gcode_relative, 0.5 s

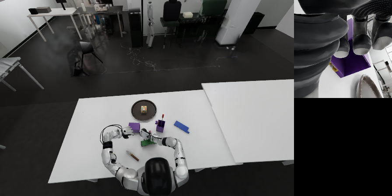R 385 50 34, 76 -8 -65, -9 -100 1, 76, tips -14 -58 135, -15 -151 127, 4 -79 86, 19 -84 84, 33 -87 74. L 315 172 127, 4 -2 -100, 43 -90 3, 34, tips -13 73 136, -14 120 135, -1 79 85, 14 83 83, 28 83 77. Camera -73 42 1062, 64 -2 -77, -6 -100 -2

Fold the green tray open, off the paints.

T1 G91 G1 X-0.6 Y1.2 Z19.7 A0.0 B0.0 C0.0 S79.9
T2 G91 G1 X0.0 Y0.0 Z0.0 A0.0 B0.0 C0.0 S35.4
